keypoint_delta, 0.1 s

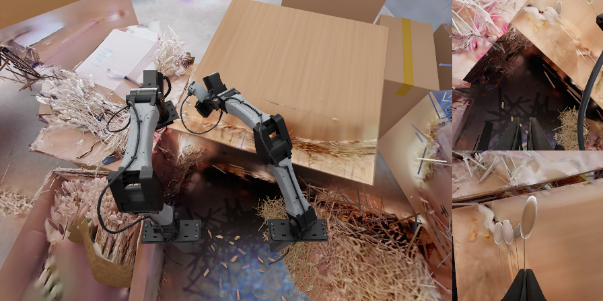R -114 863 677, -59 72 37, 51 -3 86, 1. L -205 737 513, -2 93 37, 90 -14 40, 8. Camera 1455, 1 88 47, 100 -1 0

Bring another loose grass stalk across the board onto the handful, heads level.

R489555503496504477487505471 L500500500504499502496500498
